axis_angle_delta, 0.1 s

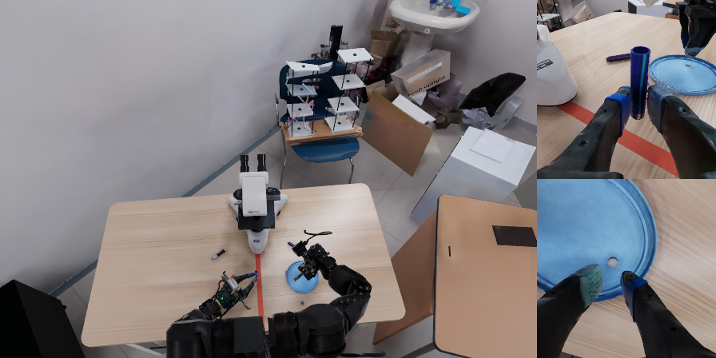R 273 -205 35, 1 1 -100, 54 -84 0, 18. L 264 10 81, 54 -84 1, -84 -54 0, 12. Camera -114 -37 1285, 56 -3 -83, -9 -100 -2

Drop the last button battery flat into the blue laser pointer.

right position: -0.2 -0.1 -0.8; rotation: 0.01 0.59 0.81 0.6; gripper: 1.9
left position: 0.0 0.0 0.0; rotation: 0.69 0.15 -0.70 0.1; gripper: 0.0
